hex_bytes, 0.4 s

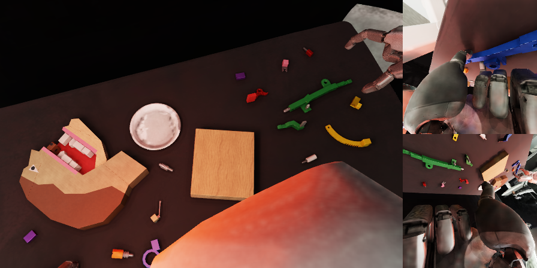R 358 598 391, -42 91 -6, 13 0 -99, 94, tips -68 -39 197, -71 -153 197, -28 -77 96, -8 -81 89, 9 -88 81. L -285 790 -51, 23 97 10, -29 -3 96, 30, tips -52 74 195, -52 114 196, -29 79 95, -10 81 92, 9 87 82. Camera 801, 0 93 37, 100 0 0

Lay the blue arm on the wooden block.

8008008008008008000008008008008008008008008008008008008008008008007FE8148147E67FB7FAFFF8348717D083477B7CE800800800800800800800800800
